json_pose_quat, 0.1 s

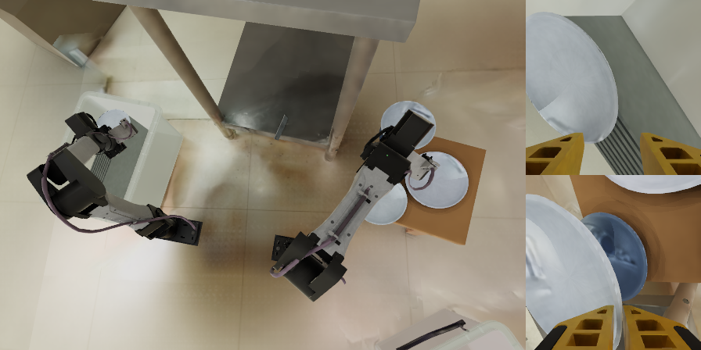R 320 -411 389, 49 -27 -83, -73 39 -56, 4. L 276 509 231, 34 36 -87, -61 -62 -50, 36. Camera 31 -214 1126, 21 17 -96, 17 -98 -14
{"right": {"position": [0.320, -0.411, 0.389], "rotation": [0.150, -0.491, 0.820, -0.253], "gripper": 0.004}, "left": {"position": [0.276, 0.509, 0.231], "rotation": [0.239, -0.896, 0.363, -0.091], "gripper": 0.036}}

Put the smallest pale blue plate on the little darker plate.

{"right": {"position": [0.321, -0.411, 0.389], "rotation": [0.152, -0.491, 0.820, -0.252], "gripper": 0.000}, "left": {"position": [0.275, 0.510, 0.231], "rotation": [0.240, -0.896, 0.362, -0.091]}}
